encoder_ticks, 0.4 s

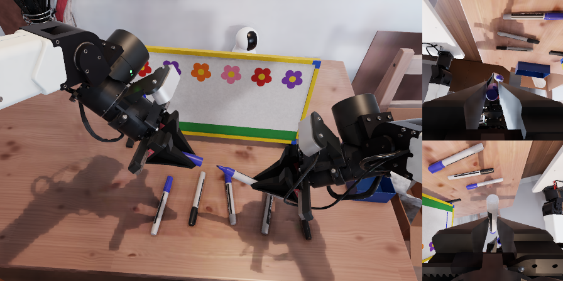R joints 14 89 56 -34 -52 -49, 276 -88 161, 4 84 -54, -97 16 18, 12. L joints -26 101 87 -61 47 59, 283 30 206, -16 -74 -66, 98 -7 -17, 15. Camera 2 -11 586, 65 1 -76, 5 -100 3
2210,3059,2687,1663,1458,1494,12,1748,3193,3041,1348,2580,2716,15

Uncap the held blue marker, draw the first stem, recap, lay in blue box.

2199,3062,2699,1598,1423,1406,0,1733,3204,3044,1360,2571,2705,0
